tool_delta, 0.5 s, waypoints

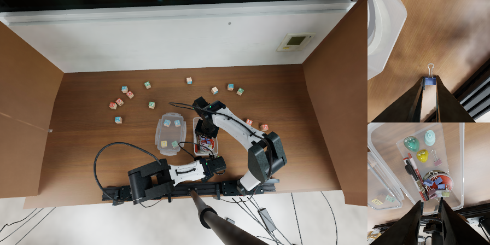R 107 808 241, -6 99 -12, 94 2 -34, 28. L 103 903 78, 12 99 8, 58 0 -81, 18. Camera 918, 0 93 36, 100 0 0

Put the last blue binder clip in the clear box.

R531558454503516492561 L509502469501499499486
